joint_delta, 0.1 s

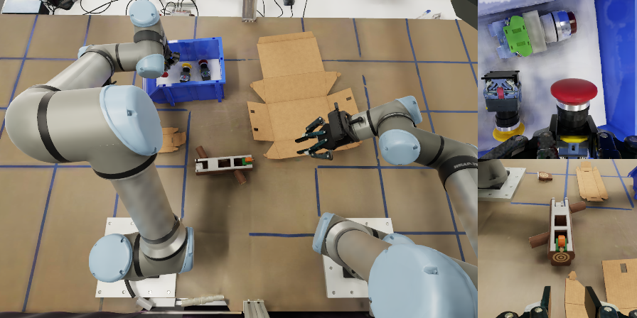R joints 70 -104 136 -96 -46 -126, 328 -151 173, -7 76 -64, 100 9 0, 36. L joints -84 -119 -96 -43 93 192, 692 327 94, 21 7 -98, 8 99 9, 29. Camera 28 52 959, 31 -1 -95, 0 -100 1

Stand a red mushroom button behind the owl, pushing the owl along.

R500500500500500500499 L507571585321487494471
